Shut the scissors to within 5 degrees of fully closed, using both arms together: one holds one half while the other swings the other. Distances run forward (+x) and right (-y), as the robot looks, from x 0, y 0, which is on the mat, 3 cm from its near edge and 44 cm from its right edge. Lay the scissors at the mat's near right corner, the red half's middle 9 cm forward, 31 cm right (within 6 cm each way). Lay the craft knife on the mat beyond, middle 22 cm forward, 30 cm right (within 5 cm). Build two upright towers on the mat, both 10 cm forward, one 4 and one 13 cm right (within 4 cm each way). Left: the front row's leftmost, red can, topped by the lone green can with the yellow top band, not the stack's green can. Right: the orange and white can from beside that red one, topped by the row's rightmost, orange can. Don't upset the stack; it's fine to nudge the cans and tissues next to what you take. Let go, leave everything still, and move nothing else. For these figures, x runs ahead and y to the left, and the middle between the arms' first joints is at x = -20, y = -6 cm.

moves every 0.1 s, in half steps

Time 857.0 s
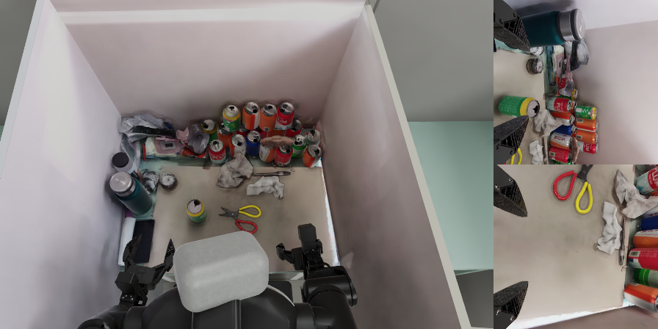C566 R544801313491584554599500516092e557746204 L431764313515527595599498485093e421709172

R497500506e500502503
R494504521503498503500e499506510
R486506541507494507500e496512519
R478508559512488508500e495518528
R470508573513484510500e493524540
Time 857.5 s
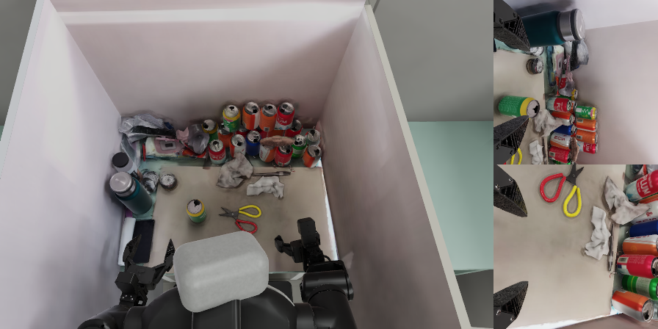C566 R541802323484580559597503522092e557749209 L431764313515527595599498485093e421709172

R461510582513480510500e493528551
R455508589514474508500e492530558
R447508585514468505500e492528564
R440510578513462504500e491526568
R435512566508458500500e491524571
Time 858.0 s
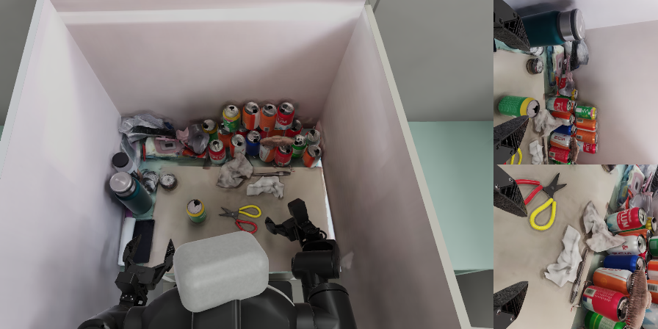C566 R529804343463571560587503550092e555755223 L431764313515527595599498485093e421709172

R436516553504456496500e489520572
R436518539501454496500e489516572
R443522523498454493500e491512568
R454524511495456490500e492508561
R462524505493460490500e493506557
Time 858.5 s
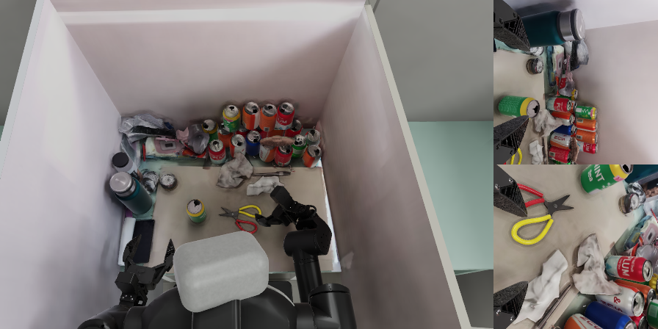C566 R515809349447575540560499580092e553759239 L431764313515527595599498485093e421709172

R472522501493468490500e494504547
R480516498494478492500e495502534
R489508498496486496500e496500519
R494504500499494499500e497500509
hold
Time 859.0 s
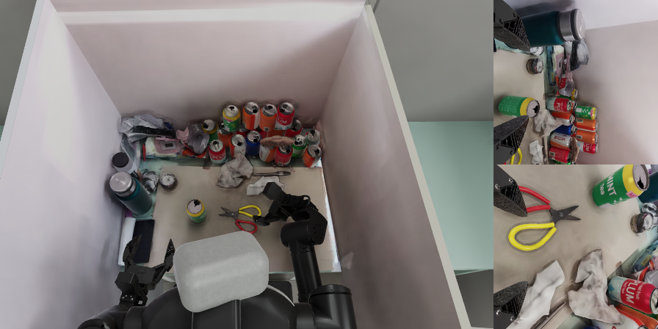C566 R512811348445579529547500588092e553759246 L431764313515527595599498485093e421709172

hold
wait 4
R496506499500498500494
R493514499500496500494
R496518499500498500488e530496506
R500518500500500500488e540494507
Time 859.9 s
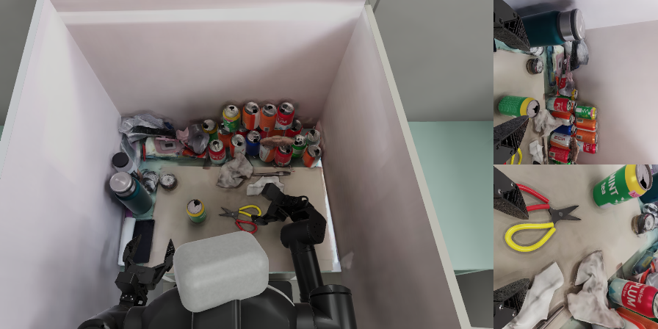C566 R511814349445578529547500588084e555759246 L431764313515527595599498485093e421709172

R504512498499498499488
R500510497499498499488
R500510500500500500488
R501512499500500500488e534494507
R501510499500500500488e541492509
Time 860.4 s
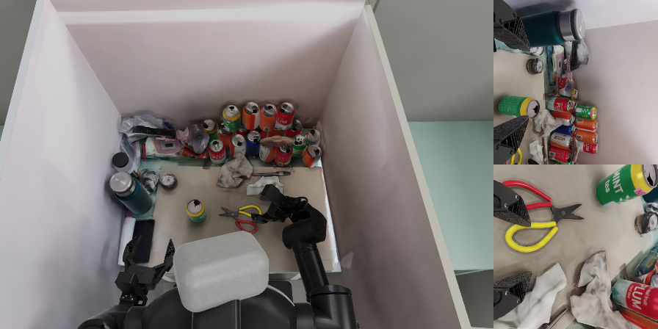C566 R511817348445578529547500589066e560758247 L431764313515527595599498485093e421709172

R504508498500498497488
R499508499500500500488
R501510499500500500488
R501506499499500499488e517496505
R501504499499500499488e517496505
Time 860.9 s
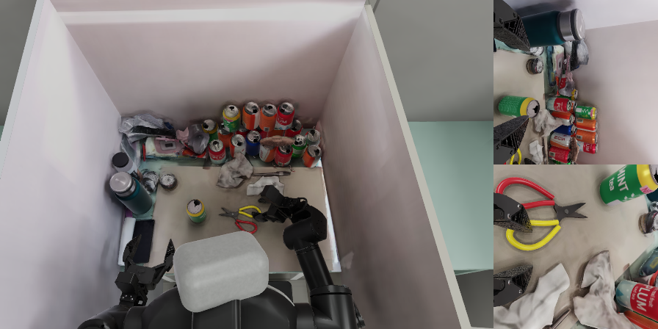C566 R511819348445579529546500589047e563757248 L431764313515527595599498485093e421709172

R501500499500500500488
R500498500500500500488
R500498500500500500488
R501498499500500500488
R501500499500500500492
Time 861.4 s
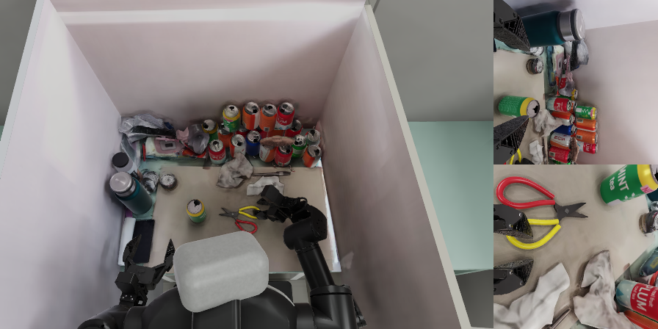C566 R511819348445579529546500589029e564757248 L431764313515527595599498485093e421709172

hold
hold
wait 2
R500500497500500500494 L500500500500500500494
R500500497500500500494 L500500500500500500494
R500500500500500500488 L500500500500500500488
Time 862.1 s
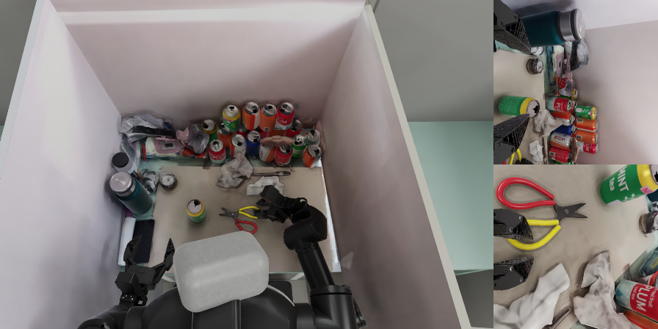C566 R511819348445579529546499589022e564757248 L431764313515527595599498485088e421709172

R500500500500500500488 L500500500500500500488
R500500500500500500489 L500500500500500500488
R500500500500500500491 L500500500500500500488
R500500500500500500493 L500500500500500500488
R500500500500500500495 L500500500500500500488
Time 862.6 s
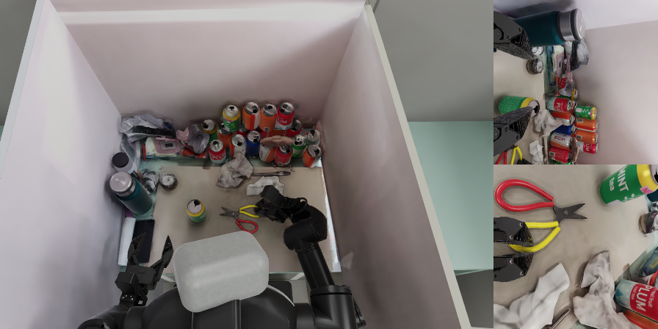C566 R511819348445579529546499589009e564757248 L431764313515527595599498485069e421709172

R500500500500500500495 L500500500500500500488
R500500500500500500495 L500500500500500500488
R500500500500500500495 L500500500500500500488
R500500500500500500504 L500500500500500500488
L500500500500500500488
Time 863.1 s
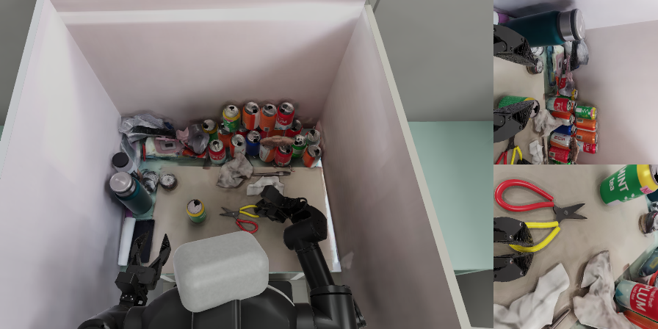C566 R511819348445579529546499589009e564757248 L431764313515527595599498485050e421709172

L500500500500500500488
L500500500500500500488
L500500500500500500488
L500500500500500500491
L500500500500500500495
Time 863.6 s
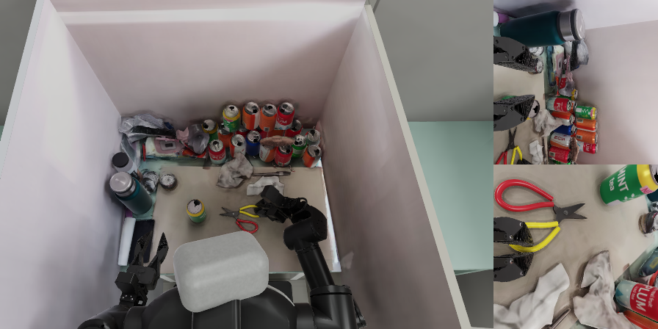C566 R511819348445579529546499589009e564757248 L431764313515527595599498485034e421709172

hold
hold
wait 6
R499498504500502500500e501500501
R493490513503510503500e499500499
R487480523506520505500e493502493
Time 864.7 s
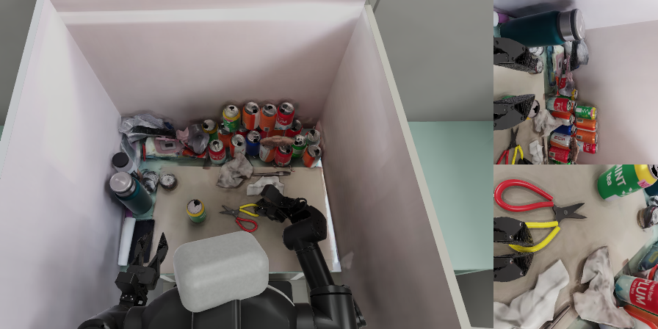C566 R511818350447578533552499586009e564757248 L431764313515527595599498485033e421709172

R480468525506528508500e487504490
R475462523506532508500e484504488
R476462516504534507500e484504488
R480468503502536507500e483504486
R484472491499532504500e481504485
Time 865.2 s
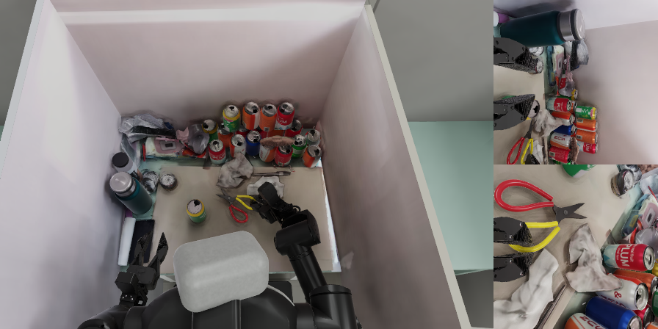C566 R508811354457575550576500565009e560758245 L431764313515527595599498485033e421709172

R489476479496528499500e480504486
R489478473494524497500e483504489
R489482471494518497500e486502489
R494486475497512497500e490502490
R494488486e493500493
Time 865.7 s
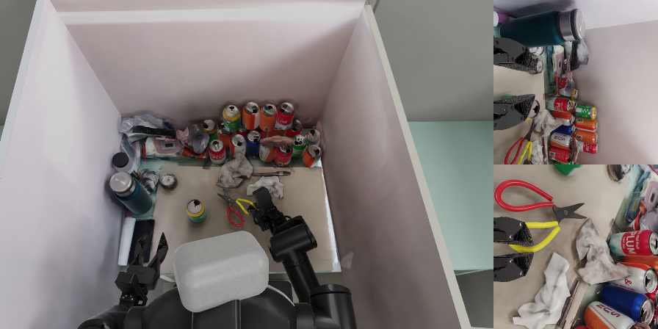C566 R508809347469579553586500551009e557759243 L431764313515527595599498485033e421709172

R494492495e496500496
R497496500
R496496502
R496494502
R496494502
R496494502
R496494502
R494494503
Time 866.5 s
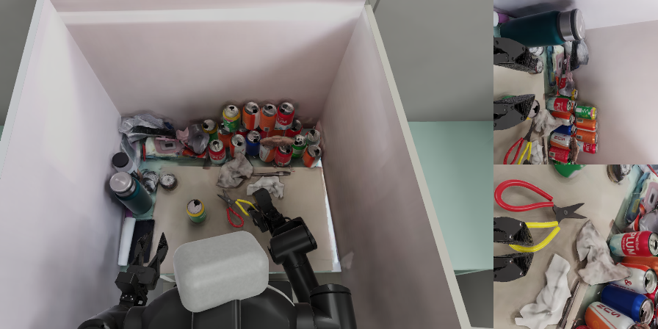C566 R507808346469579553586500551009e557759242 L431764313515527595599498485033e421710173

R497496503
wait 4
L497506500499498499500e501504501
L490524505494494492500e500516506
L482550510488488483500e500532511
L476574516484484479500e501548520
L479592519479482472500e502560527
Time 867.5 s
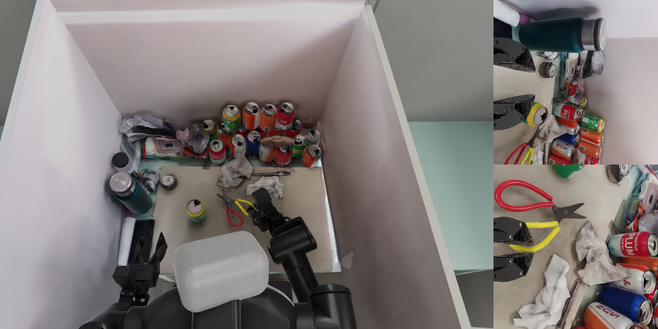C566 R507808347468578553586500551009e557759242 L427776314510535593599484495033e421717176

L492608520475480465500e502568535
L509614522472482460500e503574544
L535616527470486456500e503578552
L556606531470492453500e503580561
L582590533470498450500e502578568
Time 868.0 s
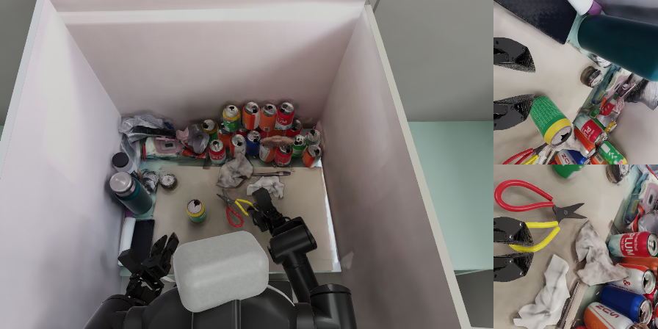C566 R507808347468578553586500551009e557759242 L436805319517554582584448517033e421735188

L597568534472504451500e502574574
L611542536476510453500e502568576
L617516536480514454500e502560579
L616494532483518457500e502552576
L606478528486522462500e502544574
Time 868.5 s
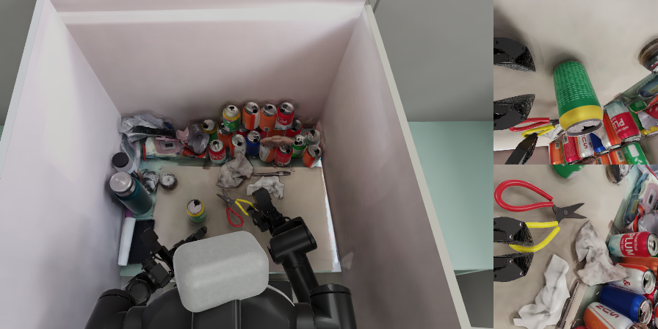C566 R507808347468578553586500551009e557759242 L465811326550556566559422522033e422749205

L590466524492520468500e502536565
L570462519496518475500e502526554
L551468510498514482500e501518540
L529480508498508490500e501510525
L511494502e500504511
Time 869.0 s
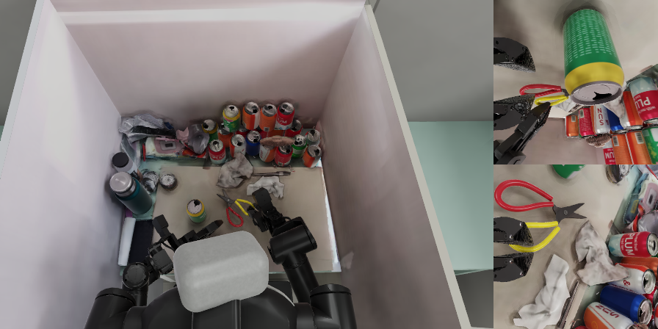C566 R507808347468578553586500551009e557759242 L478804329566548557547414518033e422755216

L504500501
hold
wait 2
L517504511500502497500e493504513
L548516531498502493500e479512543
L564532543497504492500e467514565
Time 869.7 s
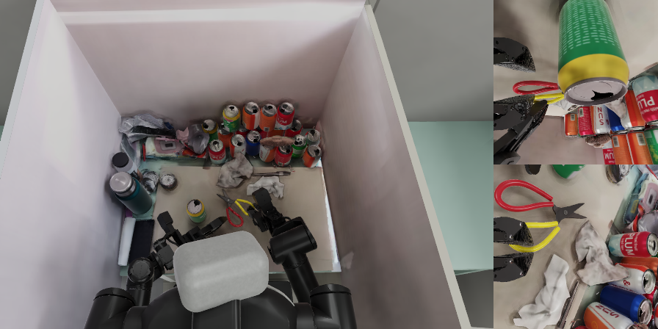C566 R507808347468578553586500551009e557759242 L484806334568546556544412519033e420756220

L555536530496506496500e471512557
L524522512e485504530
L506506503
hold
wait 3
L499500501500498500494
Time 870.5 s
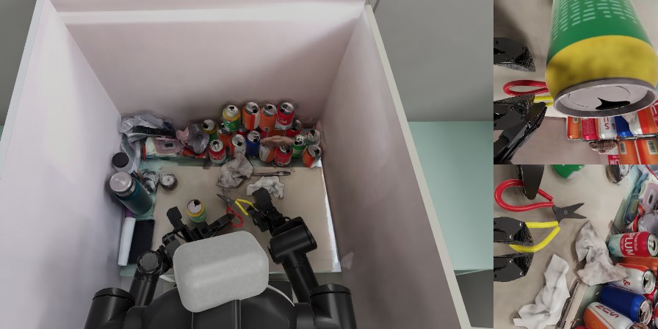C566 R507808347468578553586500551009e557759242 L489809336570547554544412519032e417757227

L499500501500498500494
L501500499500500500488
L501500499500500500488
L501500499500500500488
L501500499500500500488
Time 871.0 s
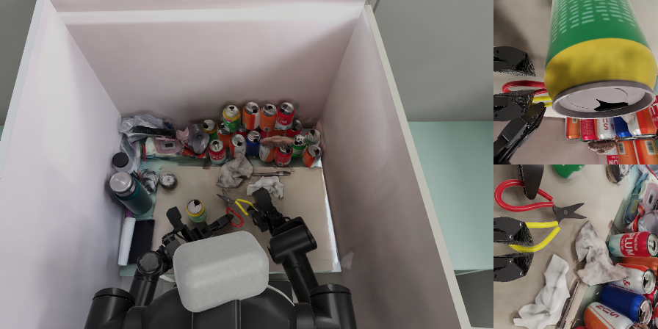C566 R507808347468578553586500551009e557759242 L489809336570547555544412520016e417757227

L501500499500500500490
L501500499500500500492
L500498500500500500494
L500500500500500500495
L500500500500500500495
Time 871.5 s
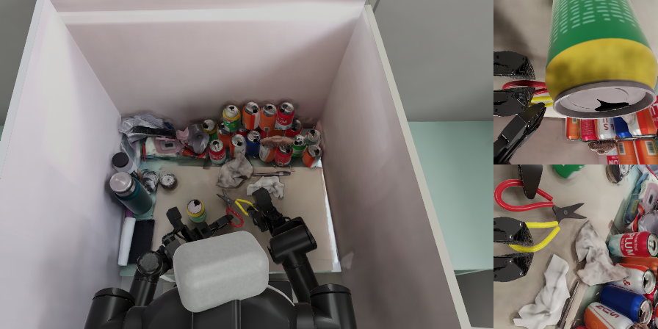C566 R507808347468578553586500551009e557759242 L489810336569547555544412520009e417757226

L500500500500500500495
L507500501500486500504
L517500502500472500500
L521500501499466499500e538490448
L521498501499466499500e530488457
L514500497500482500500
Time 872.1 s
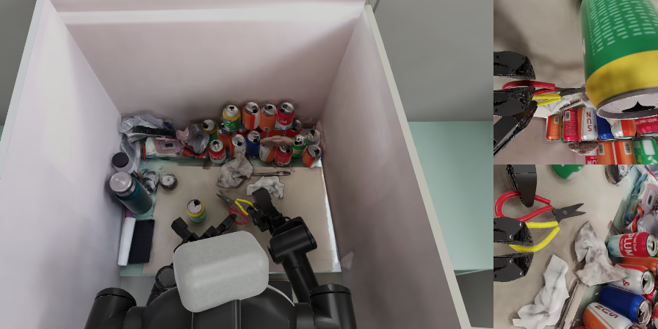C566 R507808347468578553586500551009e557759242 L492810338555547569538412529009e425756217

L516500498499484499500
L514498502501480499500e518496487
L517498502500480497500e510496490
L517500499500482500500
L517500502500480500500
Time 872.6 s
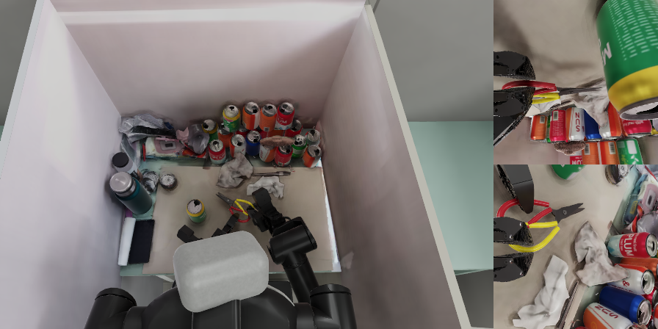C566 R507808347468578553586500551009e557759242 L494809339541547578533412535009e430754214

L519500504499478499500e527498498
L514500500500488497500e504502504
L511498497
L507498498
L507498498
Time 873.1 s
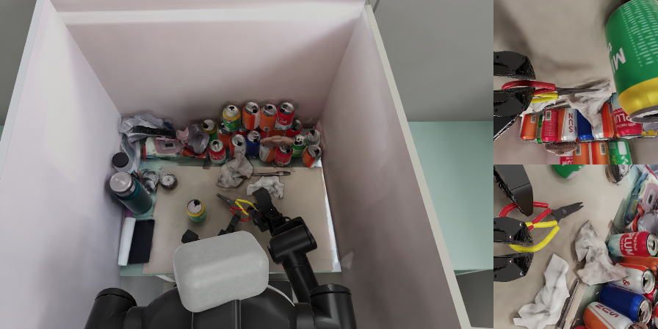C566 R507808347468578554586500551009e557759242 L495810339535547581529412538009e433754213

L507500498
L507500498
L507498498
L507498498
L507498498
L507498498
L507498498
L507498498
L506498497
L506498497500502500540
L504498498500502500540
L499500501500500500540
L493502504500498500521
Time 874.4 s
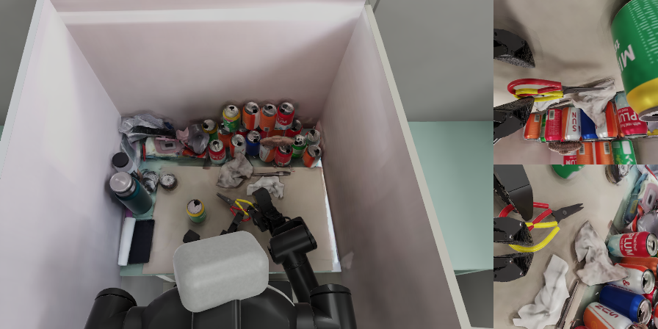C566 R507808347468578554586500551009e557759242 L497809339537546581529412537050e433754213

L492502503499498501510
L492502503
L492500503
L493500504
L493500504
L494502503
L493502502
L493502502
L492502503
L492502503
L492502503
L493502502
L493502502
L494502503
L494502503
L493502502
L493502502
L494502503
R503504494500502500500e497500494 L494502503
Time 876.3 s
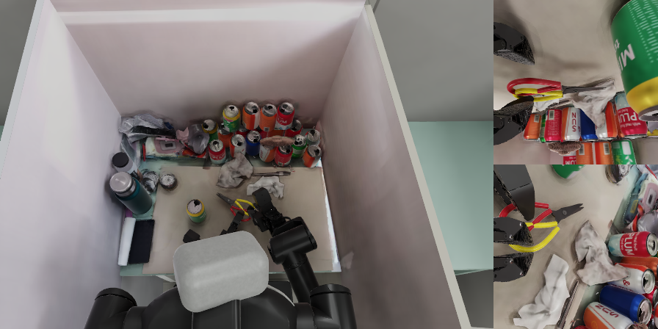C566 R507808347468578554586500551009e557758240 L497809339537547580529412538056e434754214

R515510484499508504500e498498473 L493502502
R533516468497514509500e497494442 L493502502
R555520453498522511500e497488415 L493502502
R577524435496528510500e500476392 L494502503
R602526421496532507500e499464378 L494502503
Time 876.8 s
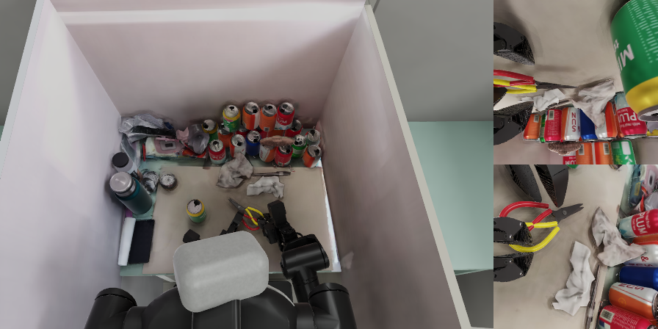C566 R519812336472577557593507536009e556755223 L497809339536547580529412538056e434754214

R623522410497536503500e500450371 L496502502
R637516401497536497500e499436373 L496502502
R640506398496534493500e499428384 L496502502
R634496404498530490500e498424400 L496500502
R618488416500524489500e499428417
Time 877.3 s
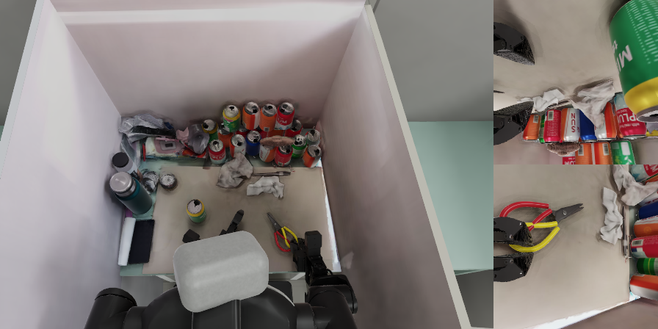C566 R551814314491578562600504509009e556740196 L496809339536547580530412538056e434754214

R591488429497518489500e500440439
R555488459498510493500e499464466
R522492485e500484486
R504496498
R499496501
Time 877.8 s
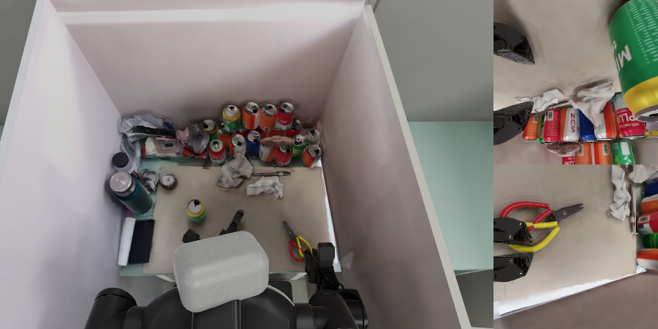C566 R561813307499579561600500502009e556733189 L496809339536547581530412538056e434754214

R500496503
R500496503
R500496503
R500496503
R500496503
hold
R499512501e497502503
R500536500e497508506
R498546496e497508506
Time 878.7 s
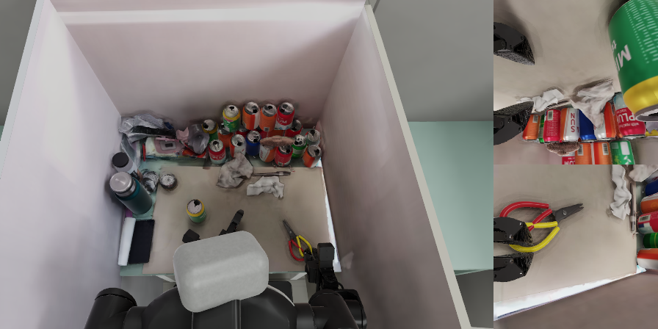C566 R561816307499578562600500502009e556733189 L496809339536547581530412538056e434754214

R497530494e499506504
R497510500
R499504499
R500504497
R500504497
R500504497
R500504497
R500504497
R500504497
R500504497
hold
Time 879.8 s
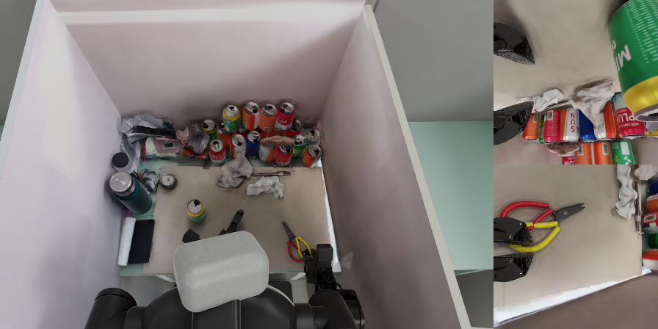C566 R561818307498578562600500502009e556734190 L496809339536547581530412538056e434754214

hold
hold
R501502499500502500514
R500500500500502500513
R500498500500500500511
hold
